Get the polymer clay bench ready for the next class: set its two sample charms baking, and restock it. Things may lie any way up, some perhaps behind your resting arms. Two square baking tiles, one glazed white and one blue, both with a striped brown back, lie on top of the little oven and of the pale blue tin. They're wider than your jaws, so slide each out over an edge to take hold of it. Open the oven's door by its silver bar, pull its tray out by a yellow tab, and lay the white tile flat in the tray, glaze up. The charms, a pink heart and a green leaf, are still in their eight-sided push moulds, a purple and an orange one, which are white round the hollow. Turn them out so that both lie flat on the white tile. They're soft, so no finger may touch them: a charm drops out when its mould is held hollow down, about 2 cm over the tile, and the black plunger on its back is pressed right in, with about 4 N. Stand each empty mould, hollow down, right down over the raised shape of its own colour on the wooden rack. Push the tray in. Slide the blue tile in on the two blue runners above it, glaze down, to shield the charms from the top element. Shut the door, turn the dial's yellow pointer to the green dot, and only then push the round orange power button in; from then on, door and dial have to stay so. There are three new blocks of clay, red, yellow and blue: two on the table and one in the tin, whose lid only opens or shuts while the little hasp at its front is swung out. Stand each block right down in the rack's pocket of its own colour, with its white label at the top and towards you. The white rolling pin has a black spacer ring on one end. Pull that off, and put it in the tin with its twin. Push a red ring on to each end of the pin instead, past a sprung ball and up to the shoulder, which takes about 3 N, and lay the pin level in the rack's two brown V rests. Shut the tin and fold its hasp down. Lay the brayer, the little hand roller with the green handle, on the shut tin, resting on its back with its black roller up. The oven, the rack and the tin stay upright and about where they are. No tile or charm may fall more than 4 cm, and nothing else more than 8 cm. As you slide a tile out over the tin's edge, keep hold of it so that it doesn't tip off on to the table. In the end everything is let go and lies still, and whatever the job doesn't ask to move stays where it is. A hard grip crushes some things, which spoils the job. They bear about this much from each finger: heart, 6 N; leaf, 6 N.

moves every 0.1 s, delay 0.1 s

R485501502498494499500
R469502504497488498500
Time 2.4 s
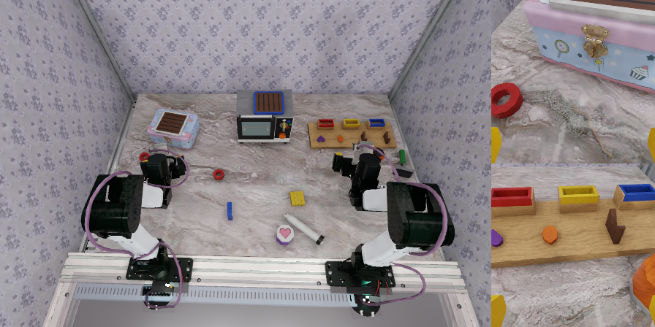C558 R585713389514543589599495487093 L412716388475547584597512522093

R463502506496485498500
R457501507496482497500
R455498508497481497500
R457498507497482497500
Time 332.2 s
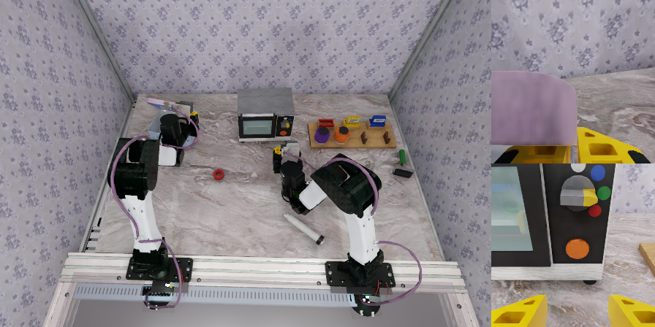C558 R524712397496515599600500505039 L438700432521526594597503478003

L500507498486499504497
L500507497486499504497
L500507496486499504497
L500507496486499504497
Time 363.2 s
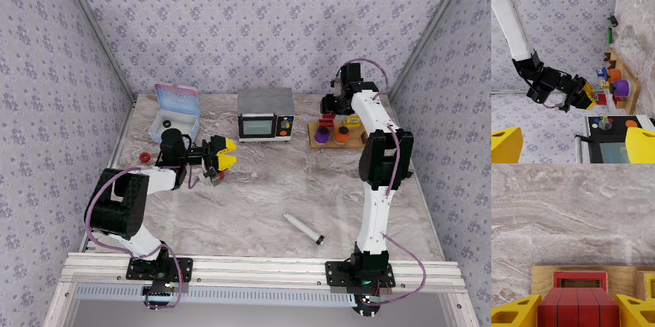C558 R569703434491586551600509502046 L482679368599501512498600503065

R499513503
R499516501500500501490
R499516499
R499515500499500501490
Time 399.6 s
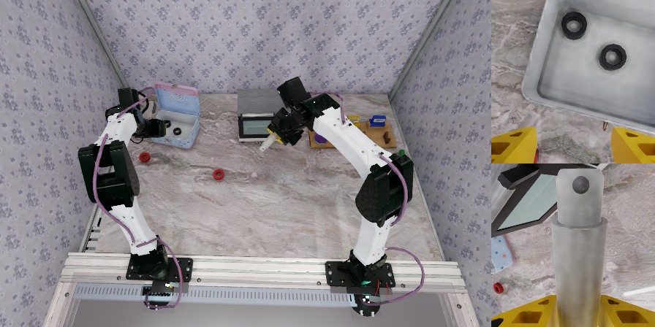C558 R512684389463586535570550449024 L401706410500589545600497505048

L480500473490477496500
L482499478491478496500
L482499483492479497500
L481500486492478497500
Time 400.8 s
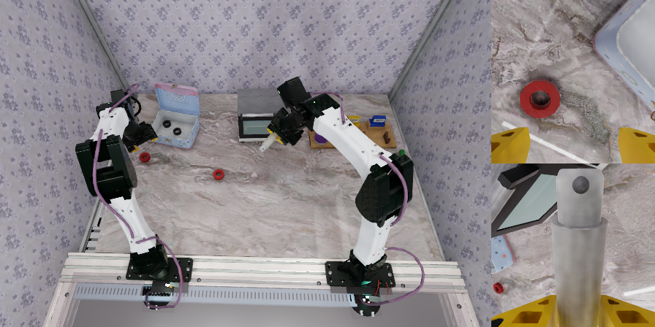C558 R512684389463586535570550449024 L393711400498598520585491552056

L485505488491484500500
L486506489491485499500
L488504490493488500500
L489503490494491501500
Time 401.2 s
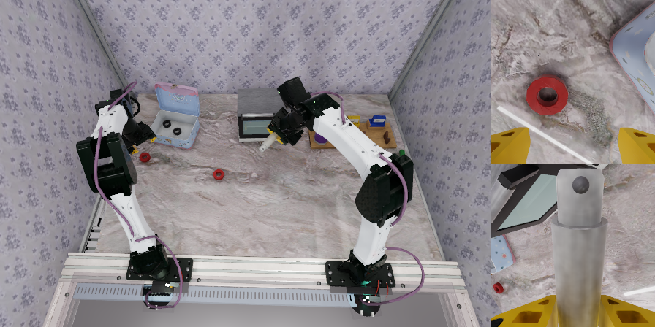C558 R512684389463586535570550449024 L391713400499599514579492561056

L491501489495493502500
L491500490496494502500
L491500491497495503500
L491500492497495503500
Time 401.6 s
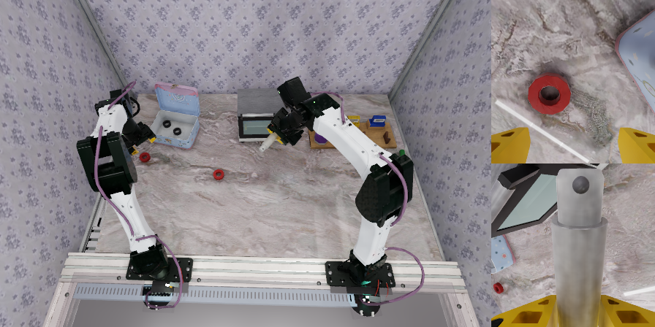C558 R512684389463586535570550449024 L391713399499599512577493563056

L492500493497496502500
L494500494498497502500
L497499496
hold
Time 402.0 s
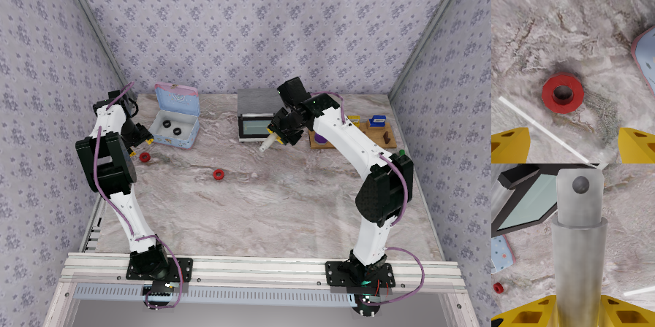C558 R512684389463586535570550449024 L389713397497599510575496566056

hold
hold
hold
L499505500499509500508
L497510499497517501508
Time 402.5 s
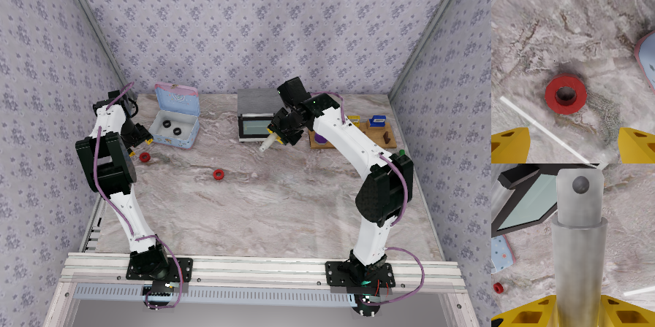C558 R512684389463586535570550449024 L389713397496599510575496566059

L496518499495522501506
L495525499494525500500
L496528500493518499500
L497524501495511498500
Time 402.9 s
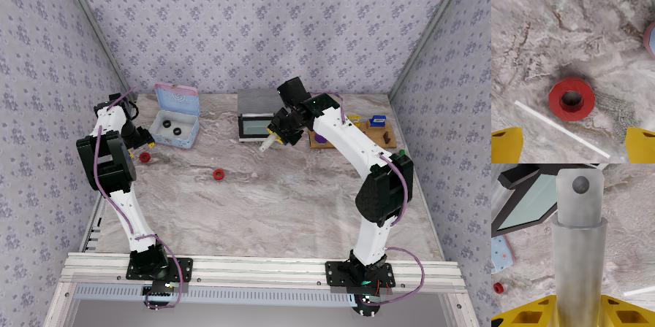C558 R512684389463586535570550449024 L388720397497600504586500551065

L499519503496505498500
L500515503497502498500
L499510503
L500510502
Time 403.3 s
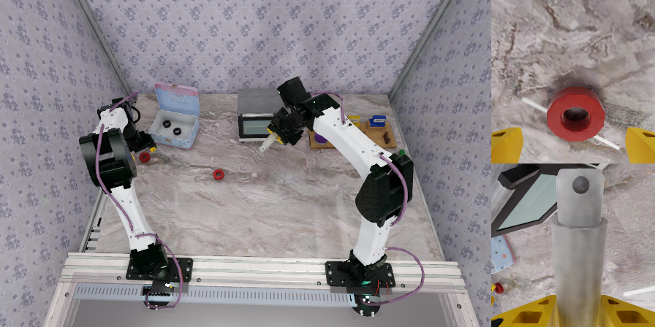C558 R512684389463586535570550449024 L388725397498600501587501549065

L500510502498501499500
L500512502
L500514502498502498500
L500513502498502498500
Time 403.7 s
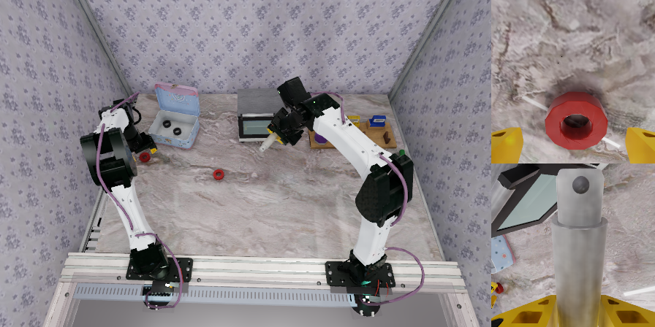C558 R512684389463586535570550449024 L388727397499600499587501549065

L500509503
L500506504
L500504503
L500503503
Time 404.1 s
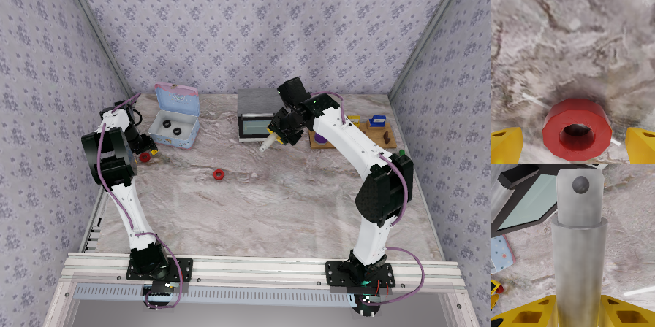C558 R512684389463586535570550449024 L387728397499600498587502549065

L500504502
L500504502
L500504502
L501502501
L501501501
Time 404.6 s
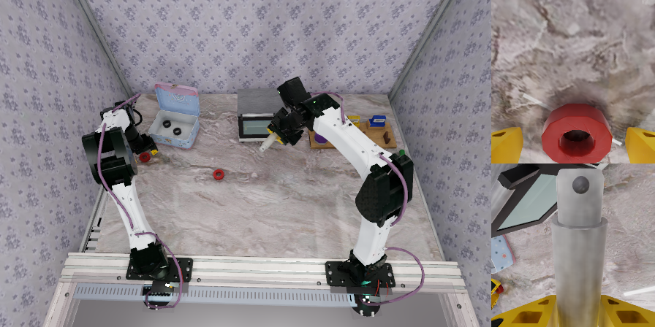C558 R512684389463586535570550449024 L387729397500600497588502548065

hold
hold
R486504494495498503490 L500500500500500500482
R472508489490496507490 L500500500500500500482
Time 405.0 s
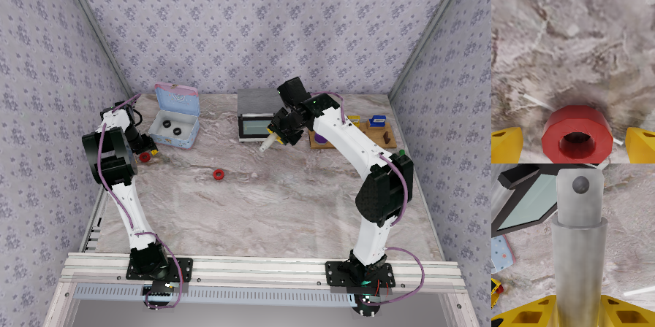C558 R512684389463586535570550449024 L387729397500600497588502547057

R466510488488496508490 L500500500500500500490
R456514486485494510490 L500500500500500500480
R452519483482494511490 L500499500500500500480
R455519483482494510490 L500499500500500500489
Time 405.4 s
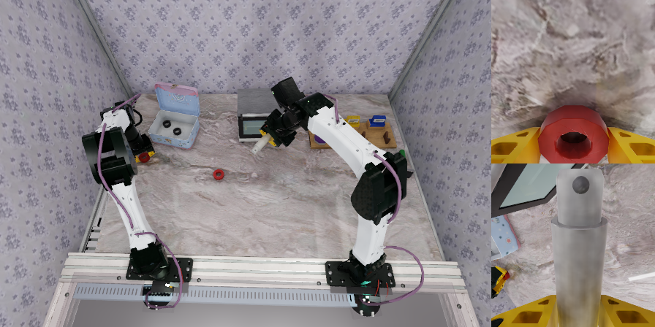C558 R502686386454585525567551447024 L387729397500600497588502547039

R454518483482494510490 L500499501500500500489
R452516483482494511490 L500499501500500500489
R457514485484495510490
R471513491490496506490 L501493499502500501490
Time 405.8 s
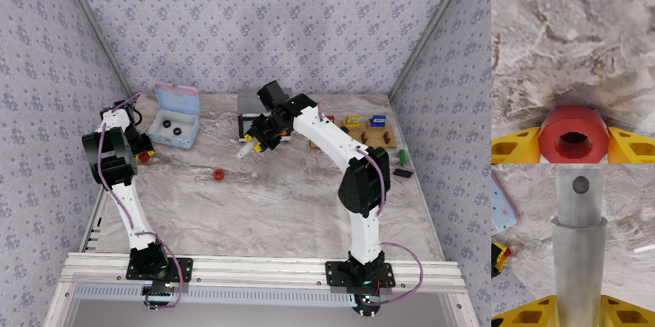C558 R489690381444582509565550443024 L387729398499600498588502547039

R485511498496497501490 L501485499503500501490
R492508502 L502471501508499501490
R493508502 L503457504512498502490
R494510502 L516453498516499499490
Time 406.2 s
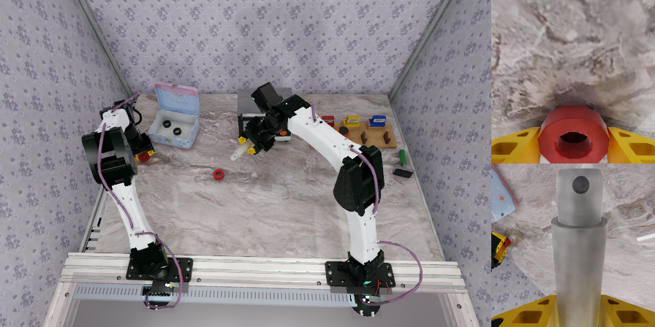C558 R487689381443582508565551443024 L387726398499600500588501547039

R494510501 L528456492519500495490
R494510501 L536466489519500493490
R494510501 L540473494520501491490
R494509501 L541474499522501491490
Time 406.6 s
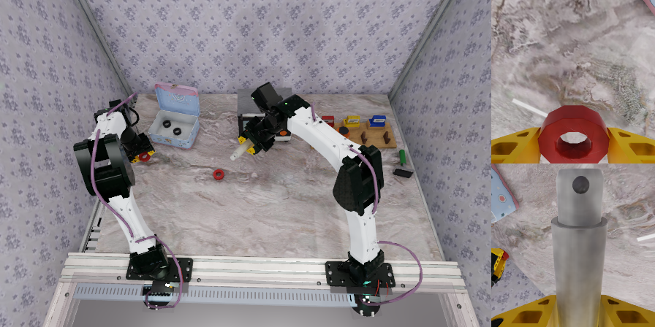C558 R487691381444582508565550443024 L396717389507599511587489547039

R496506499 L541474501522501491490
R497502498 L542471501524501490490
R499499498 L542470501525500490490
R499498499 L540472501524500490490
